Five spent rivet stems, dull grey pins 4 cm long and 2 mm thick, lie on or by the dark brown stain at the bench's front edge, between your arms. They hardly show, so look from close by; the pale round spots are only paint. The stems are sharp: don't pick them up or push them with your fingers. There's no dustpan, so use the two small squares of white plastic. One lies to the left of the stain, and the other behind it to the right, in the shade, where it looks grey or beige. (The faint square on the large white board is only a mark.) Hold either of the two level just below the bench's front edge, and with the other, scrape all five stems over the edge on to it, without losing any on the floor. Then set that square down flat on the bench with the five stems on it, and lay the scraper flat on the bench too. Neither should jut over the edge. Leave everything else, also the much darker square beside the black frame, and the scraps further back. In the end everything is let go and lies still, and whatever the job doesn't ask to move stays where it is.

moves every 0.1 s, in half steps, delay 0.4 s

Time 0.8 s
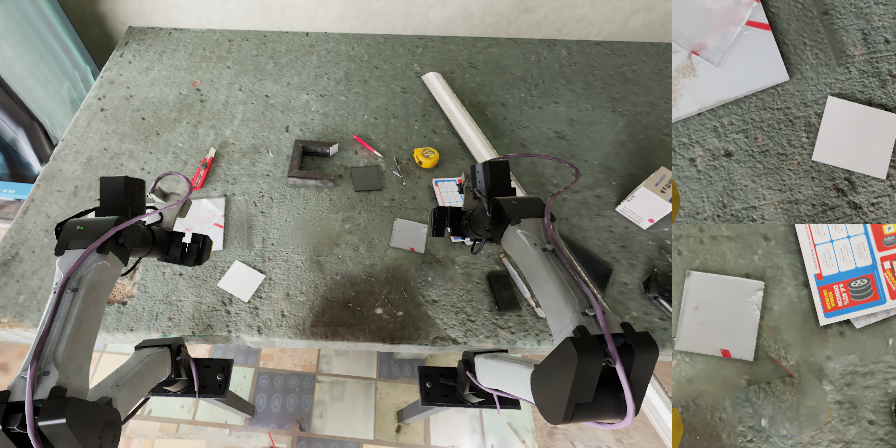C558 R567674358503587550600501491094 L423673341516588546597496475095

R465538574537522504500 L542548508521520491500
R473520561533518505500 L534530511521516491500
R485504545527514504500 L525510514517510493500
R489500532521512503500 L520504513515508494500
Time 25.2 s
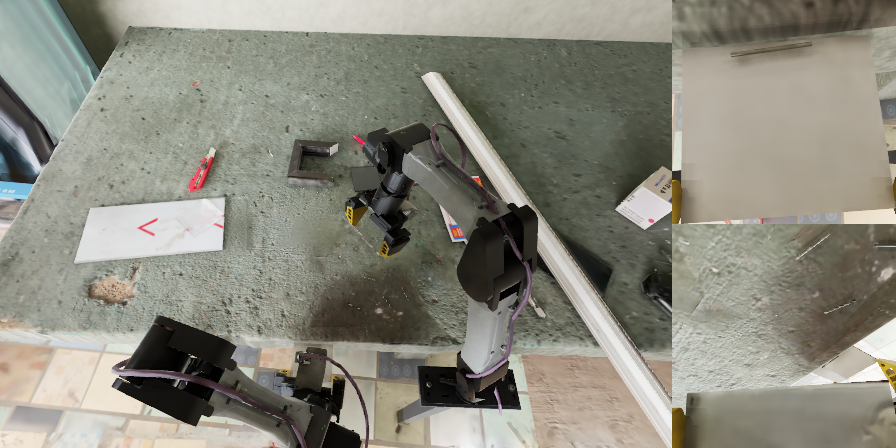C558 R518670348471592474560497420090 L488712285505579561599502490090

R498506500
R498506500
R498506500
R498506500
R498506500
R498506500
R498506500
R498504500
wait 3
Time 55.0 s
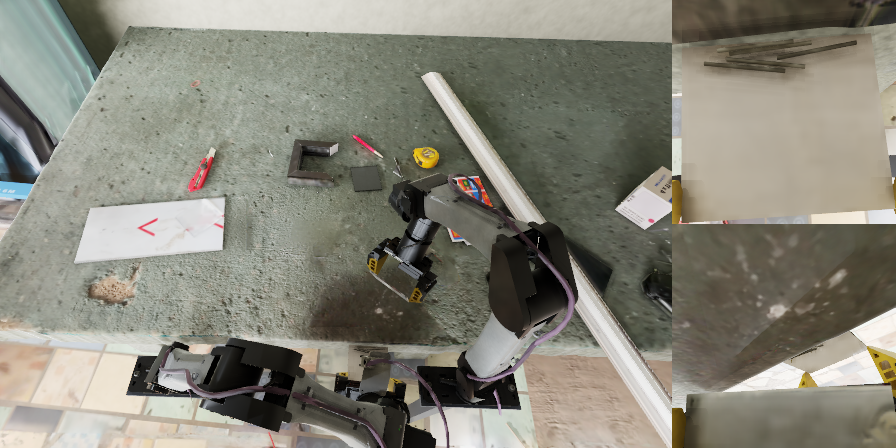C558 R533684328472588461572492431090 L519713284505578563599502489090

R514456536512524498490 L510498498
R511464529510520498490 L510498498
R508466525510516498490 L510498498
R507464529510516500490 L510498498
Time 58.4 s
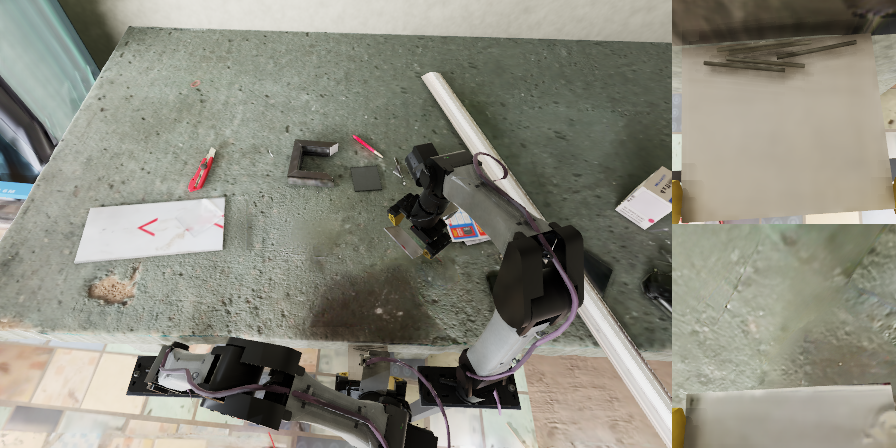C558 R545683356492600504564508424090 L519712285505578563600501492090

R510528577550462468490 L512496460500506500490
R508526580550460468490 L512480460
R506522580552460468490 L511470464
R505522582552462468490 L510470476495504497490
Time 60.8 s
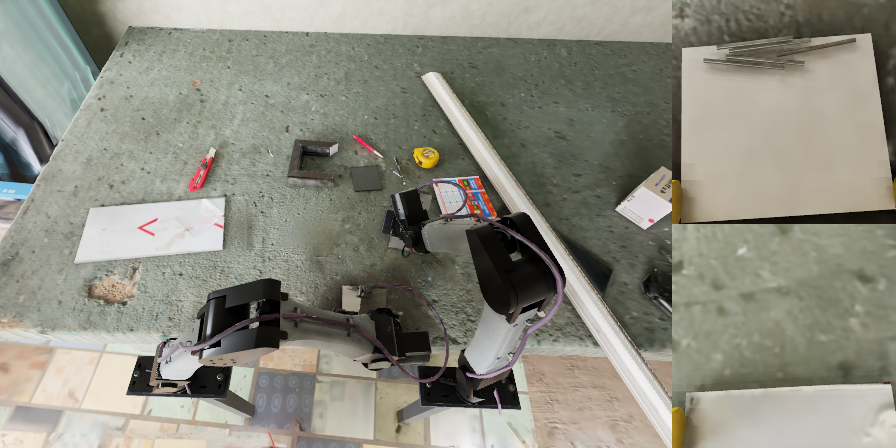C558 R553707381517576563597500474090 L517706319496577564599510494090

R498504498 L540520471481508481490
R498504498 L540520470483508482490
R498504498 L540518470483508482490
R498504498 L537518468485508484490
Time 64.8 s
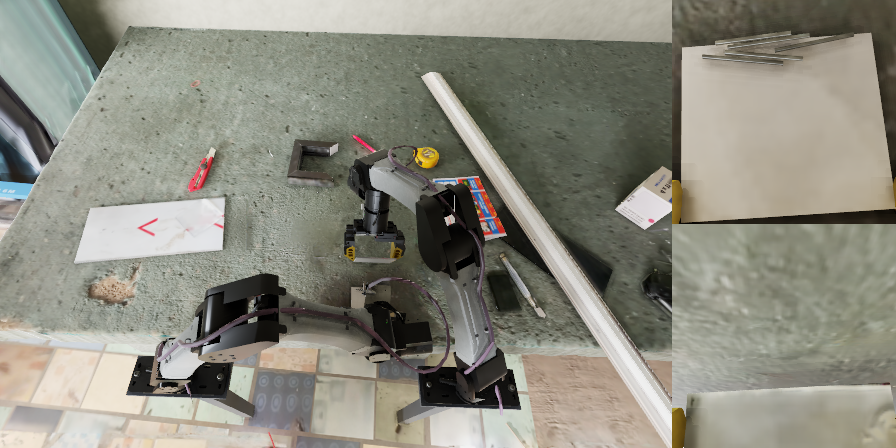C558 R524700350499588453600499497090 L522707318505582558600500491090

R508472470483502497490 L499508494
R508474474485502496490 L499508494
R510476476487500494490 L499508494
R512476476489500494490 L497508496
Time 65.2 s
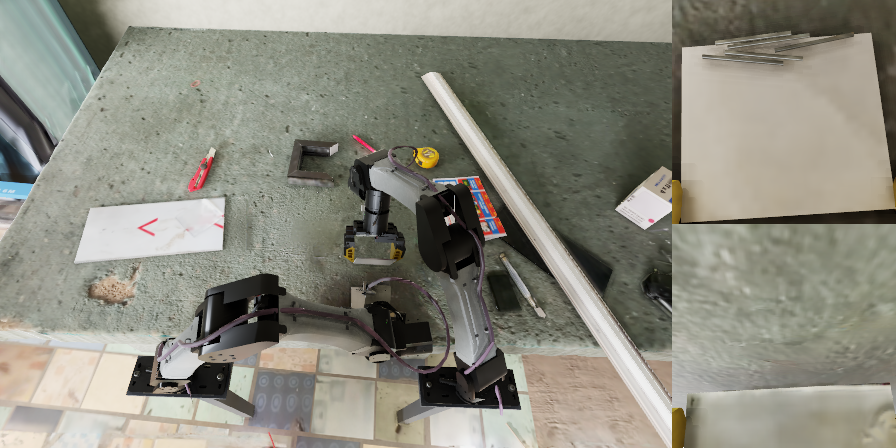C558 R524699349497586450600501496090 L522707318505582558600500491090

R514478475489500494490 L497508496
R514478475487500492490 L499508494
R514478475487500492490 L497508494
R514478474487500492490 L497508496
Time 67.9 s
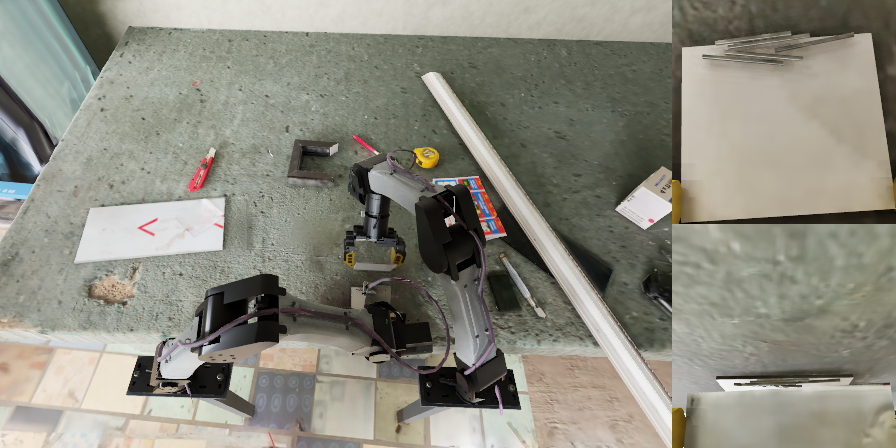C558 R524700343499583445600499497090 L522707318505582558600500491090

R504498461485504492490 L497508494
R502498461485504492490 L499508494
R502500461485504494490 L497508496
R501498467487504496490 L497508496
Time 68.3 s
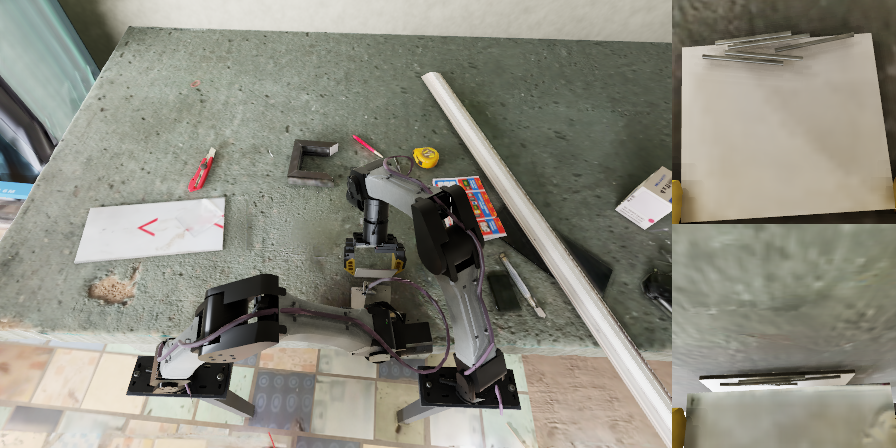C558 R525701340501581442600497497090 L522707318505582558600500491090

R500496476489504496490 L497508496
R499494482491504497490 L497508494
R498494484491504497490 L497508494
R500494484491504497490 L497508494
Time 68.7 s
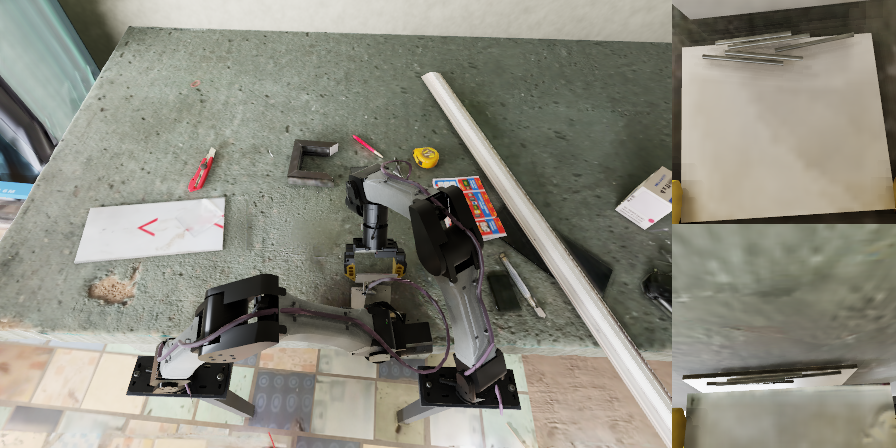C558 R525702337503579439600495498090 L522707318505582558600500491090

R500494484491504497490 L497508496
R500494484491504497490 L497508496
R502496486493502497490 L497508496
R504496487493502497490 L497508494
R505496491493500497490 L497508494
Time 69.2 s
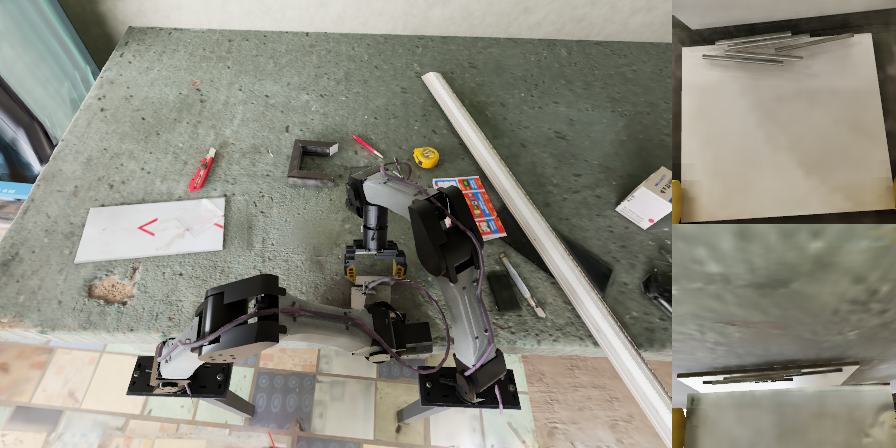C558 R525702336503579438600495497090 L522707318505582558600500491090

R505494493 L497508496
R505494493 L497508496
R505494493 L497508496
R505494493 L497508494
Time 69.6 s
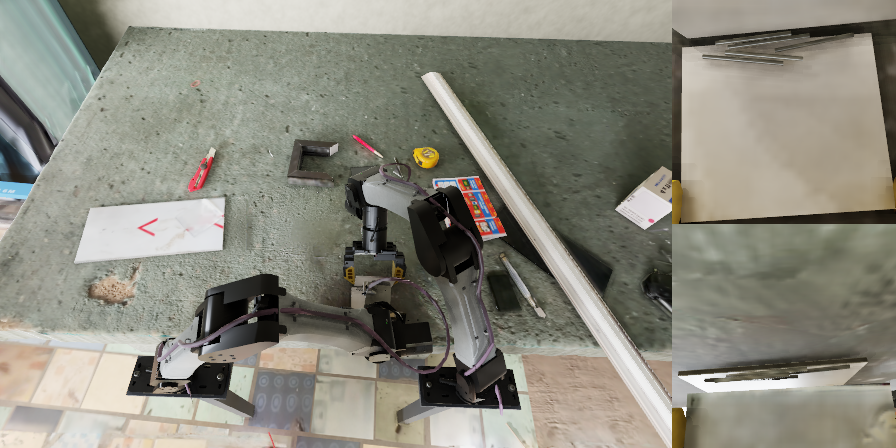C558 R524702335502578437600494496090 L522707318505582558600500491090

R505494493 L497508494
R505494493 L497508496
R505494493 L497508494
R505494493 L497508494
R505494493 L497508496
R505494493 L497508496
R505494493 L497508494
R505494493 L497508496
R505494493 L497508494
R507494491 L497508496
R507496491495500497490 L497508496
R507496491495500497490 L497508496
R507496491495500497490 L499508494
R507496491495500497490 L497508496
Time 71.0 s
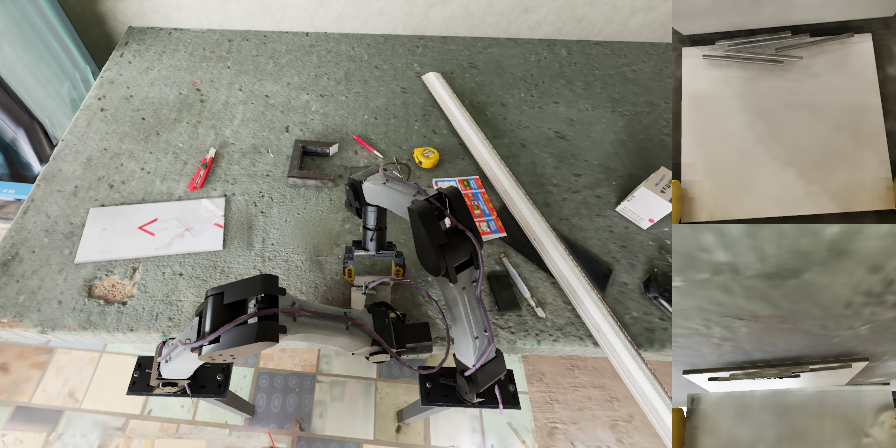C558 R524701336502578438600495496090 L522707318505582558600500491090

R503498495498500498490 L497508496
R500498500500500500490 L497508496
R498500502502500502490 L497508494
R498504502 L497508494
R498506502 L497508496
R498510502 L497508496
R498512502 L497508496
R498512502 L497508494
R497512505 L497508496
R497512505 L497508496
R497512505 L497508496
R497512505 L497508496
R495510507 L497508496
R493510509505500503490 L497508496
R493510509507500503490 L497508496
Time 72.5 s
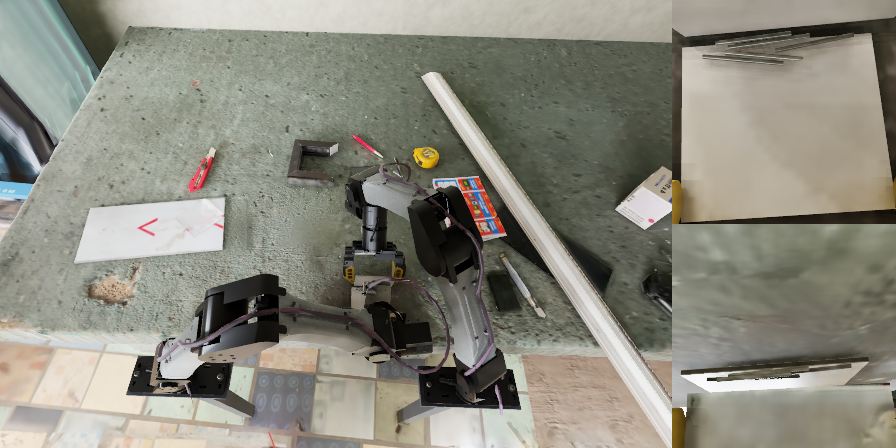C558 R524702335502578437600494496090 L522707318505582558600500491090

R493510509507500503490 L497508494
R493510509507500503490 L497508496
R494508511507500503490 L497508496
R492508511507500503490 L497508494
R494508511507500503490 L497508494
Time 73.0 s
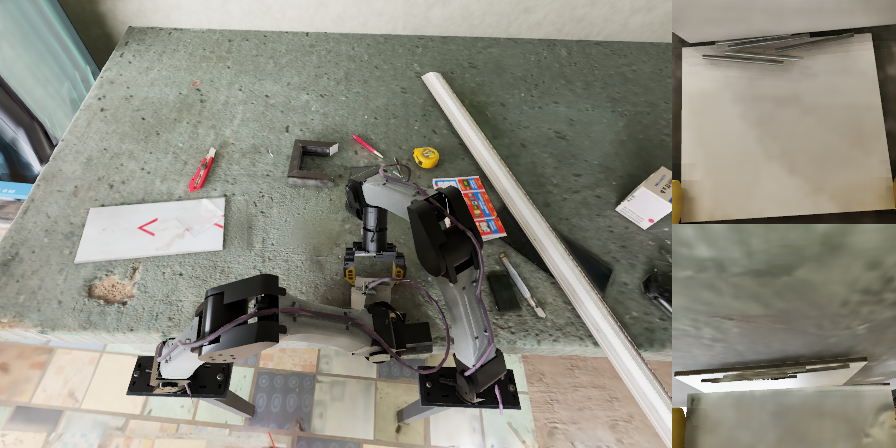C558 R525702335502577437600494496090 L522707318505582558600500491090

R493506509 L497508496
R495504507 L497508496
R499502504 L497508496
L497508494
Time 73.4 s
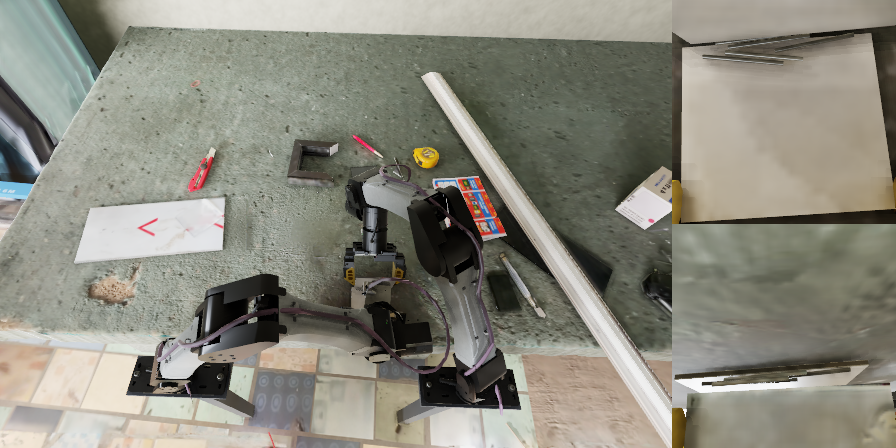C558 R524702335502578438600495496090 L522707318505582558600500491090

L497508494
R503500506 L497508496
R508500511500504500490 L497508496
R512500514500506500490 L497508494
R515500516500508500490 L497508496
R512502512500506502490 L497508496
R510504511501504506490 L497508496
R507504507 L497508494
R507504503 L497508494
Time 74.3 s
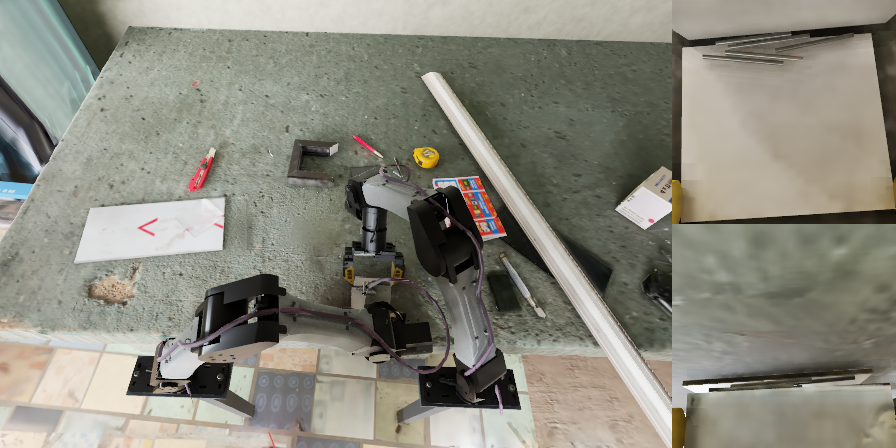C558 R524703336501579439600495496090 L522707318505582558600500491090

R508502499 L497508496
R508500499 L497508496
R508498499 L497508494
R508498499 L497508494
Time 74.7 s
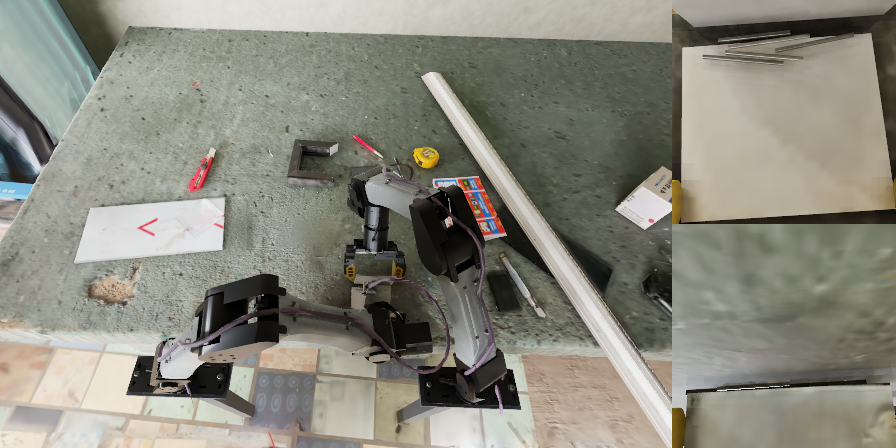C558 R524704338499580440600497495090 L522707318505582558600500491090

R508498499 L497508496
R508498497 L497508496
R505498495 L497508496
R501498496 L497508496
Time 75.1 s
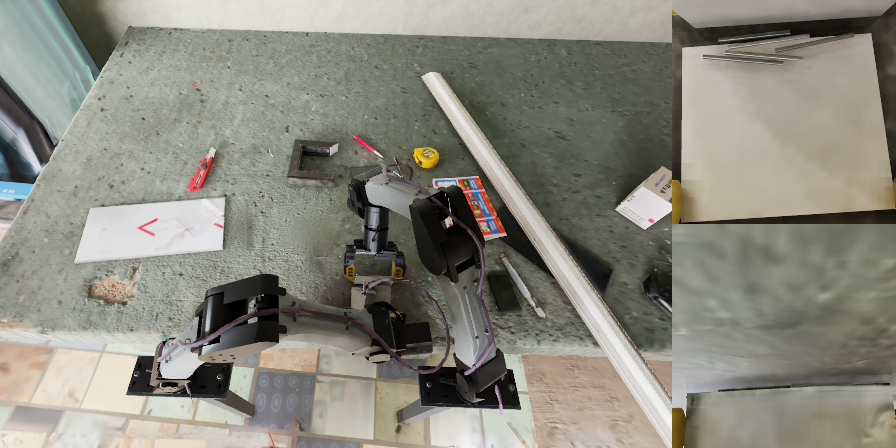C558 R524704338499580440600497495090 L522707318505582558600500491090

R500496498 L497508496
R500496498 L497508496
L497508494
L497508496
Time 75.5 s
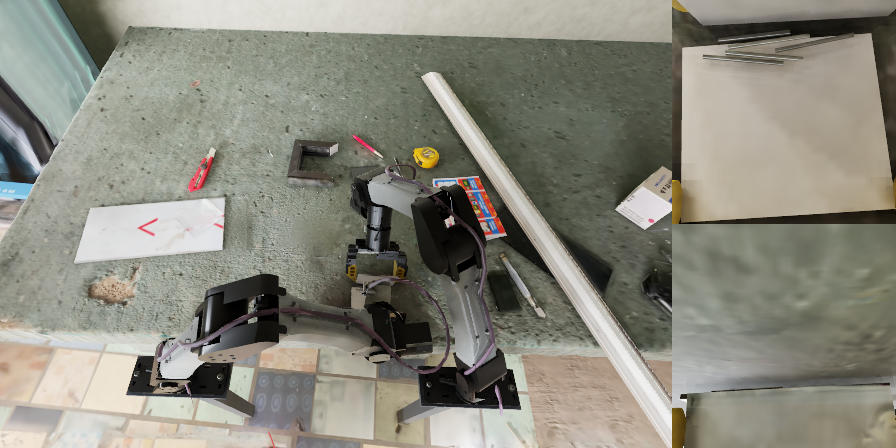C558 R525704338498579439600498494090 L522707318505582558600500491090

L497508496
L497508494
L497508496
R500490500502490498490 L497508496
R498484500504480497490 L497508496
R496478503508472499490 L497508494
R496478503510466498490 L497508494
R500488500508472497490 L497508496
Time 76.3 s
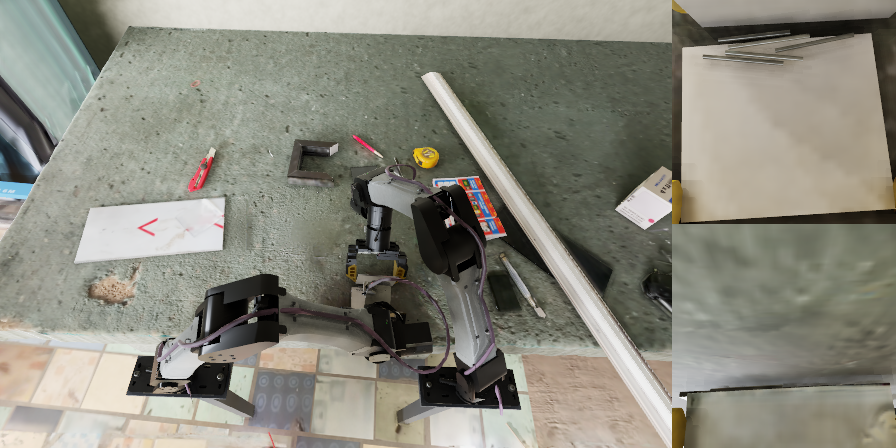C558 R525704337498579439600498494090 L522707318505582558600500491090

R504496499503482495490 L497508496
R508502499501490496490 L497508496
R508506501501492496490 L497508496
R506510499501494496490 L497508496
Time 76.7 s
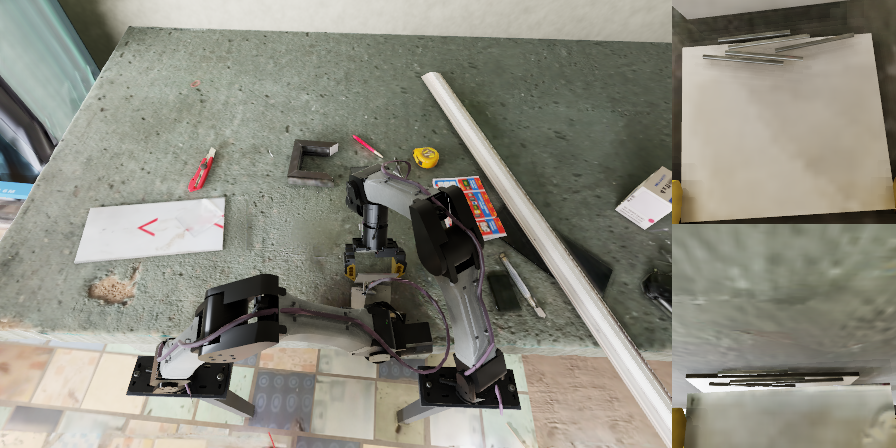C558 R524702338504581441600499505090 L522707318505582558600500491090

R506514499501494496490 L497508496
R506514499501494496490 L497508496
R506514499501496496490 L497508496
R504512501501496496490 L497508496
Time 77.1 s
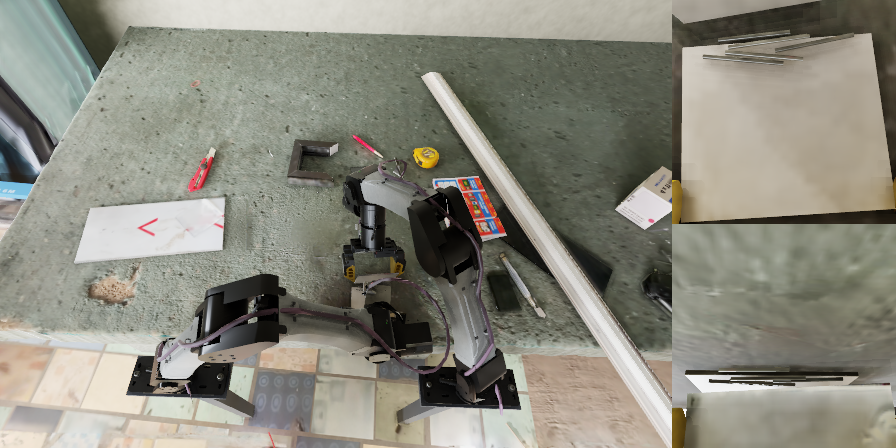C558 R524702338505581442600499508090 L522707318505582558600500491090

R504512501501496496490 L497508496
R504512501501496496490 L497508496
R504512501501496496490 L497508496
R502512502 L497508496
R502510500 L497508496
R500510500 L497508496
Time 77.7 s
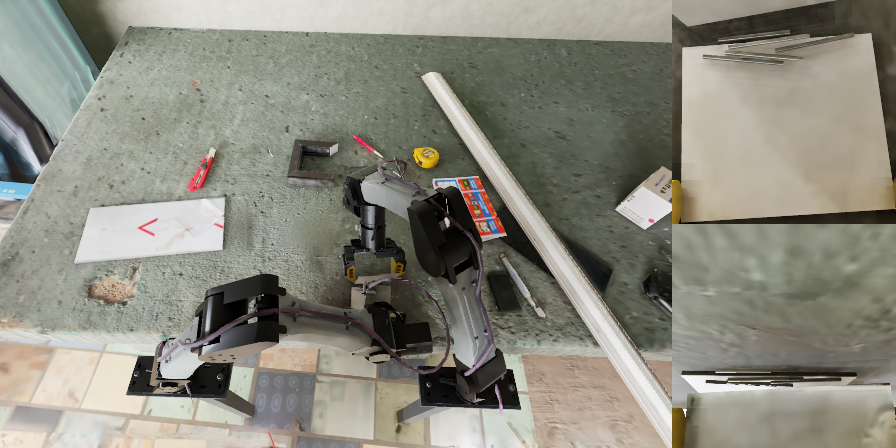C558 R525702338506581442600499508090 L522707318505582558600500491090

R498506500 L497508496
R498504502 L497508496
L497508496
L497508496
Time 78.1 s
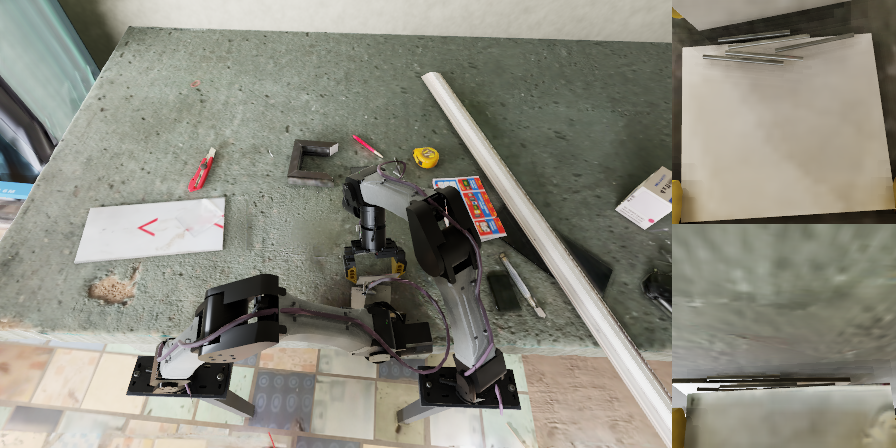C558 R525703338508581442600497509090 L522707318505582558600500491090

L497508496
L497508496
L497508496
R495498495500498500490 L497508496
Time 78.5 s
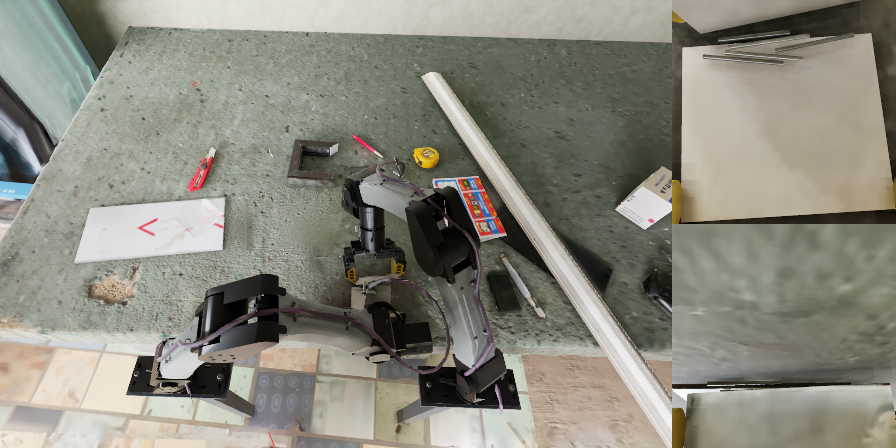C558 R525703338508581442599497510090 L522707318505582558600500491090

R491498491500496500490 L497508496
R488500490500494500490 L497508496
R486498488500494500490 L497508496
R491498493 L497508496
R495498497 L497508496
R498500500 L497508496
R500502500 L497508496
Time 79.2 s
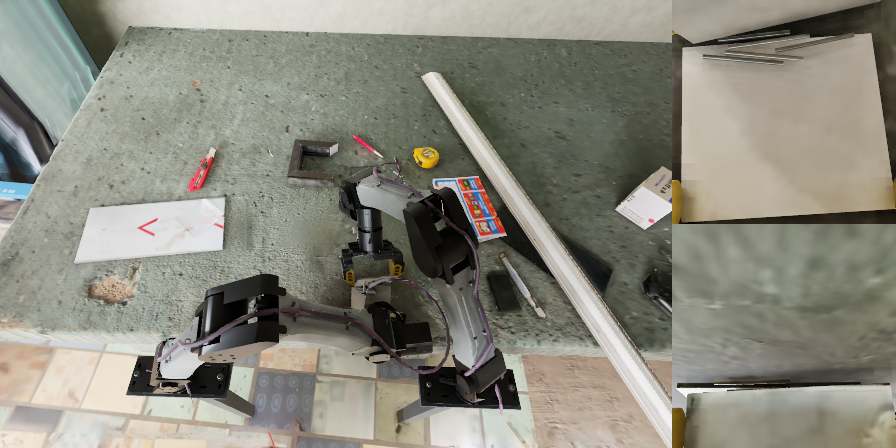C558 R524703337510581442599497513090 L522707318505582558600500491090

L497508496
R500504500 L497508496
L497508494
R500504502 L497508496
R500504502 L497508496
R500504502 L497508496
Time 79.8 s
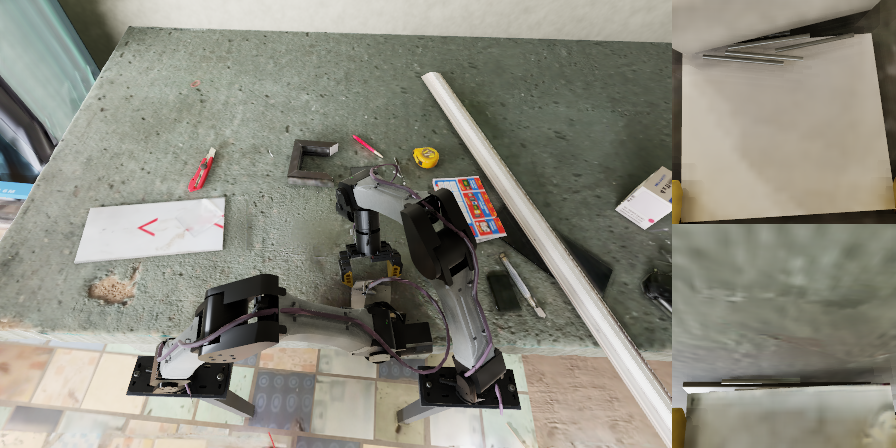C558 R523704336510581443599497514090 L522707318505582558600500491090

R500506502 L497508496
R500508500 L497508496
R500508502 L497508494
R500500500 L497508496
L497508496
L497508496
L497508496
R498500498 L497508496
R495500497500498500490 L497508496
R493500493 L497508496
R490500489500494500490 L497508496
R486500486500492500490 L497508496
R481500485500492500490 L497508496
R479500481500490500490 L497508496
R481500483500492500490 L497508496
R486500486500494500490 L497508496
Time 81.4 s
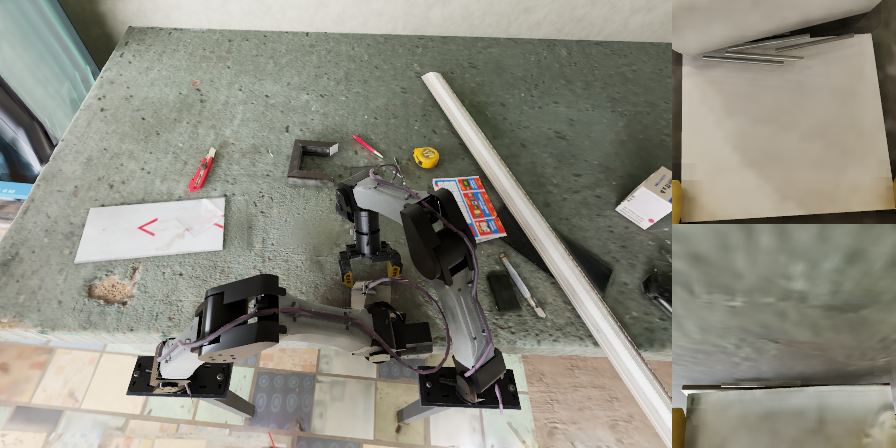C558 R523704336511581443599497514090 L522707318505582558600500491090

R488500488500494500490 L497508496
R486500488 L497508496
R486500486500494500490 L497508496
R488498490 L497508496
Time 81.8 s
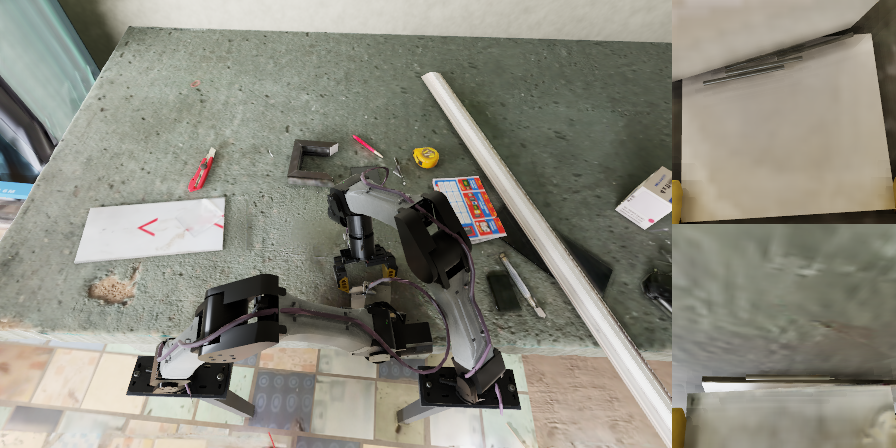C558 R520704333514581443598497520090 L522707318505582558600500491090

R493494495 L497508496
R505486507500506500490 L497508496
R515480518500510500490 L497508496
R520478523500524500490 L497508496
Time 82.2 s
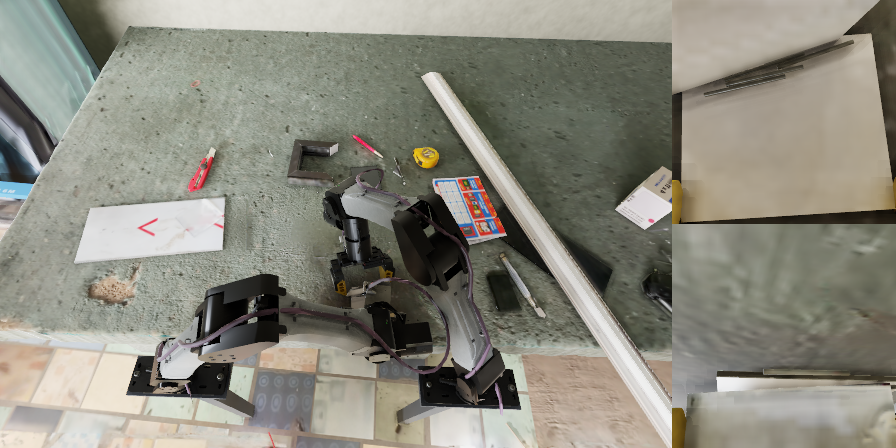C558 R519704332516581444597497523090 L522707318505582558600500491090

R522476525500538500490 L497508496
R520476523500548502490 L497508496
R515476520502554502490 L497508496
R509474521507554503490 L497508496
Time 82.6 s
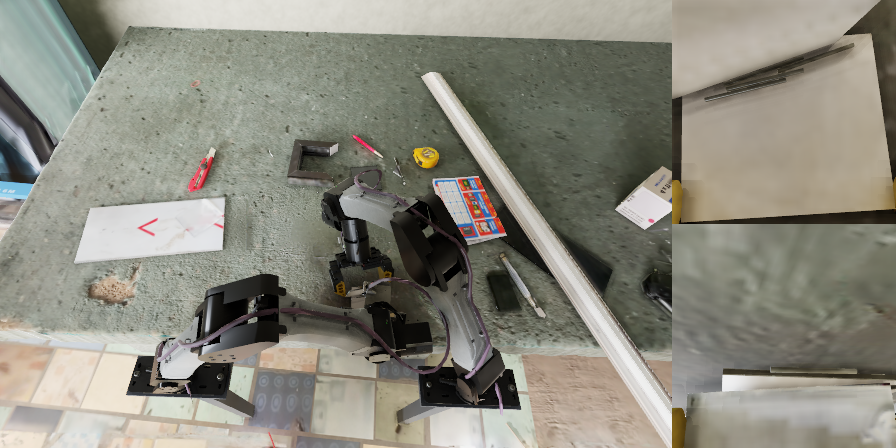C558 R519704332515581444598497521090 L522707318505582558600500491090

R509474529510556502490 L497508496
R507474533512558502490 L497508496
R503476534513558504490 L497508496
R501474532511558504490 L497508496
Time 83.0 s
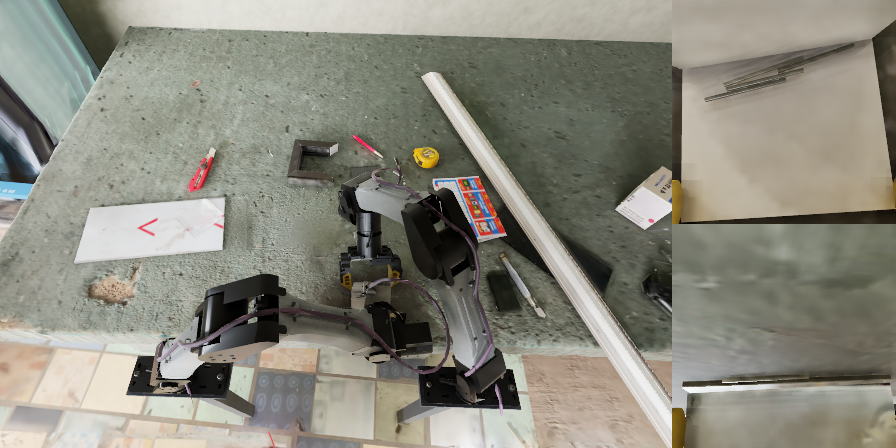C558 R524704334503579438600495499090 L522707318505582558600500491090

R499474533511558504490 L497508496
R494472527511544506490 L497508494
R494472527511542506490 L497508496
R494472527509540507490 L497508496
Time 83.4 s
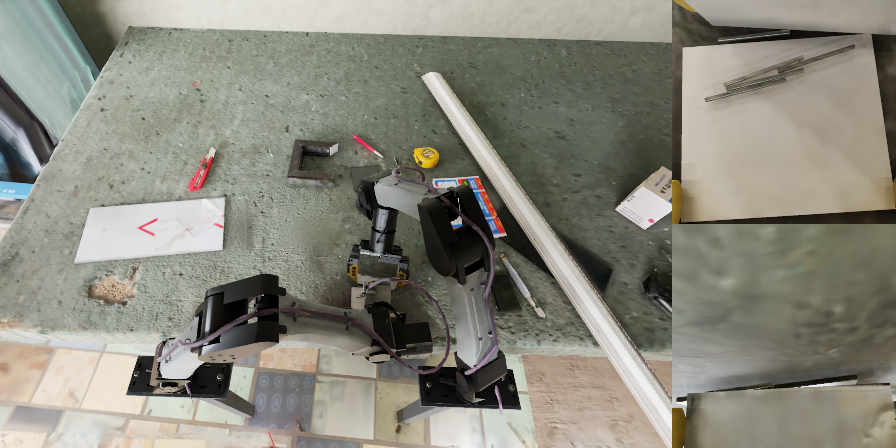C558 R527704336491580441597493477090 L522707318505582558600500491090

R496472527509540507490 L497508496
R501472530509542507490 L497508496
R500472528509544507490 L497508496
R498472529511542506490 L497508496
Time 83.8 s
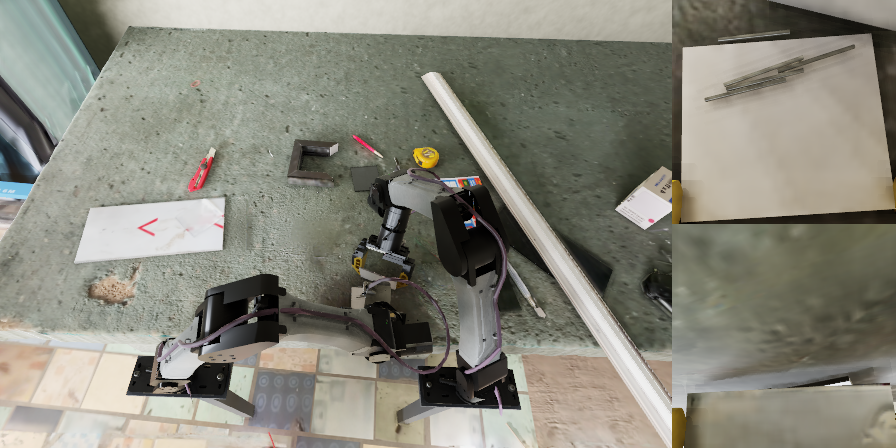C558 R528704338480581445589493456090 L522707318505582558600500491090

R496472525511530506490 L497508496
R492472524509520507490 L497508496
R489474520509512507490 L497508496
R491474518509510507490 L497508496
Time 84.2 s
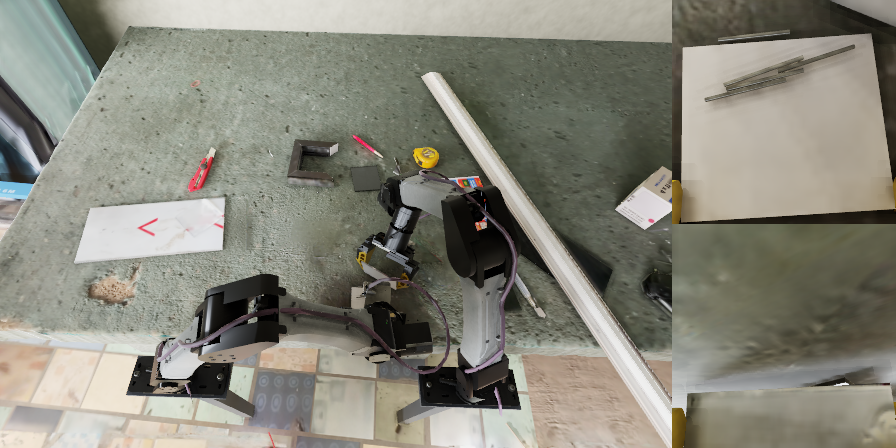C558 R530704340471582450580492441090 L522707318505582558600500491090

R493474517509510507490 L497508496
R492474515507508507490 L497508496
R494476513507506505490 L497508496
R496484511505504503490 L497508496
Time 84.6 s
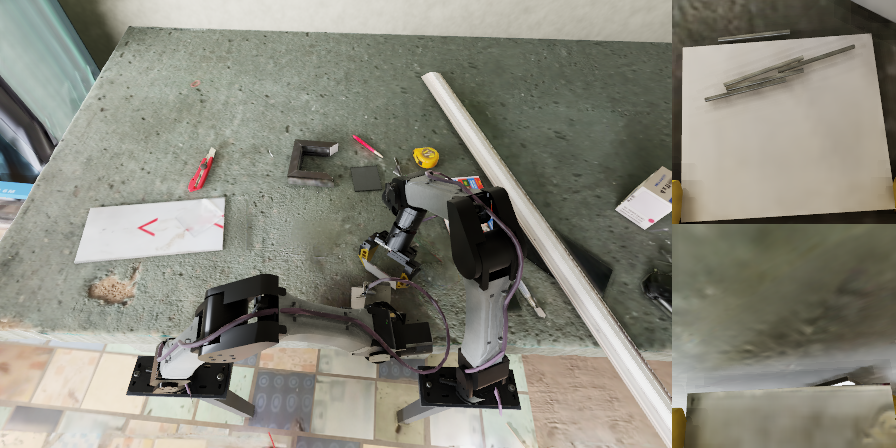C558 R529703341469582453577493437090 L522707318505582558600500491090

R497492507 L497508496
R499496506 L497508496
R499498506 L497508496
R499498504 L497508496
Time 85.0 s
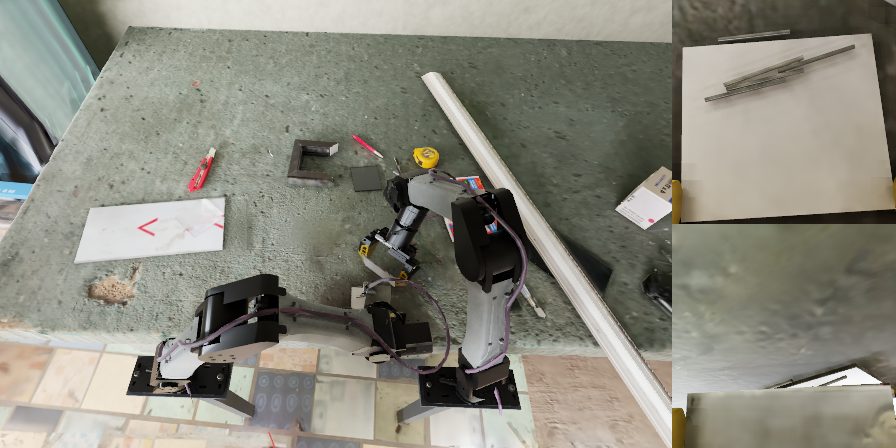C558 R529701342466583456575496434090 L522707318505582558600500491090

L497508496
L497508496
L497508496
R494510489500496500490 L497500494502500502490
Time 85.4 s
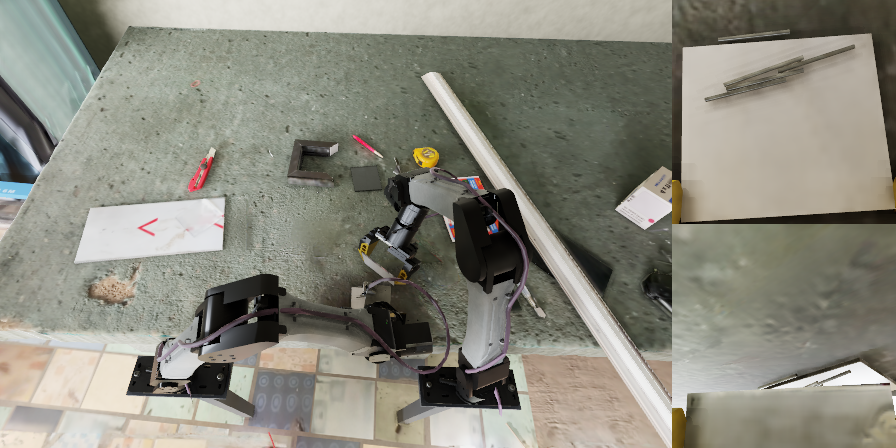C558 R528700343465583457575497434090 L522707318505582558600500491090

R488520478500492500490 L497492494506500501490
R489520479500492500490 L498482488508500501490
R493516481498494500490 L496474486510498500490
R494510489 L489470481510496500490
R498508488 L481466481512494500490
R498508488 L466466467512494500490
